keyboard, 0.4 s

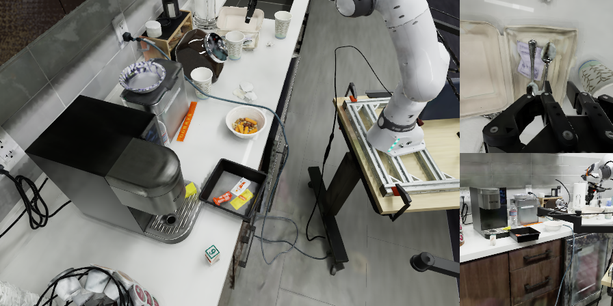R 85 690 1321, -23 97 2, -11 0 -99, 28. Camera 833, 0 80 60, 100 0 0

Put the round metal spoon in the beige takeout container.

esc
